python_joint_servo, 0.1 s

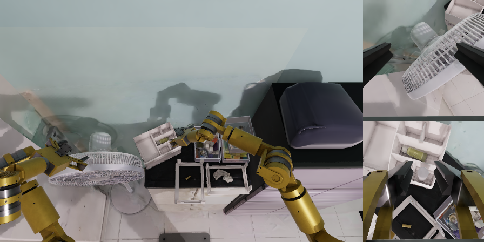R joints -151 -108 138 -40 136 58 18, 565 72 195, 37 33 -87, 69 -72 3, 34. L joints -34 46 -40 -115 -111 135 -52, 400 458 439, 53 -1 -84, -51 -80 -32, 91. Camera 57 56 1273, 50 -2 -87, -1 -100 1
right.servo_j([-2.630, -1.879, 2.408, -0.693, 2.373, 1.017, 0.312])
right.gripper.move(0.034)
left.servo_j([-0.598, 0.799, -0.701, -2.002, -1.932, 2.359, -0.915])
left.gripper.move(0.091)

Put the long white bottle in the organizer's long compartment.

right.servo_j([-2.631, -1.871, 2.411, -0.688, 2.378, 1.026, 0.302])
